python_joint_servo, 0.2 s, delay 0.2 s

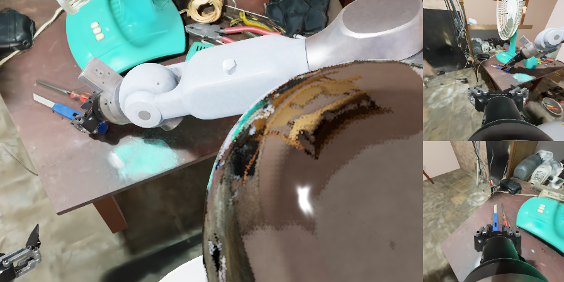R joints 14 81 -75 80 97 -25 28, 533 210 17, 41 49 -77, 76 -65 0, 37. L joints 110 -78 -73 -135 -19 33 39, 304 337 121, 80 -21 -56, -24 -97 1, 103. Camera -3 73 951, 40 -10 -91, -25 -97 0
right.servo_j([0.252, 1.418, -1.316, 1.400, 1.701, -0.433, 0.489])
right.gripper.move(0.037)
left.servo_j([1.923, -1.368, -1.272, -2.357, -0.329, 0.577, 0.689])
left.gripper.move(0.103)

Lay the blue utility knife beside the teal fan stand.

right.servo_j([0.239, 1.440, -1.324, 1.361, 1.690, -0.426, 0.471])
right.gripper.move(0.036)
